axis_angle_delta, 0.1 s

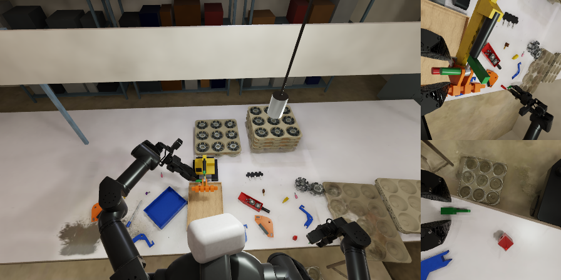R 216 -584 23, 0 0 -100, 96 29 0, 29. L 505 76 275, -30 -76 -57, -90 2 45, 34. Camera -57 16 1258, 64 -3 -77, -5 -100 0

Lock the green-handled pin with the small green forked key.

right position: 0.0 0.0 -0.8; rotation: 0.52 0.82 -0.25 0.3; gripper: 2.7
left position: 0.0 0.0 0.0; rotation: -0.60 0.50 -0.62 0.1; gripper: 3.3
